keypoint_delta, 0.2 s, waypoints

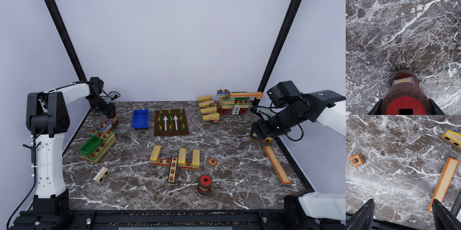R 331 460 420, -11 91 39, 96 0 27, 63. L -368 583 697, 13 93 34, 94 0 -35, 51. Camera 660, -1 65 76, 100 1 0

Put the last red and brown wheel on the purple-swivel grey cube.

R499497499496501498505501500 L498495500463498518540497489
